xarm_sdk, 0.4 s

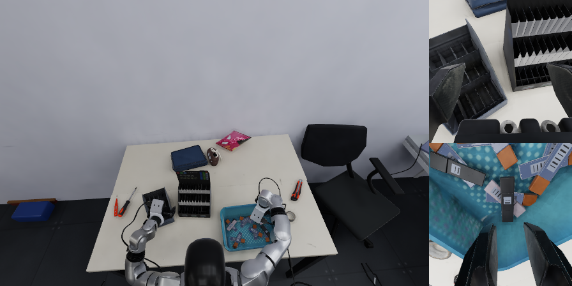R 301 -266 74, -1 -1 -100, 62 79 -1, 29. L 335 202 169, 83 -23 -51, -26 -97 2, 84. Camera -92 -32 1077, 67 -2 -75, -7 -100 -3
right.set_servo_cartesian([300.5, -266.3, 74.2, -179.3, -0.3, 141.9])
right.set_gripper_position(293)
left.set_servo_cartesian([335.0, 201.9, 169.3, 178.2, -59.4, -13.3])
left.set_gripper_position(850)

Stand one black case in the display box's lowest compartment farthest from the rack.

right.set_servo_cartesian([300.1, -264.4, 49.3, -179.3, -0.4, 142.4])
right.set_gripper_position(288)
left.set_servo_cartesian([335.0, 201.9, 169.2, 177.9, -59.4, -13.1])
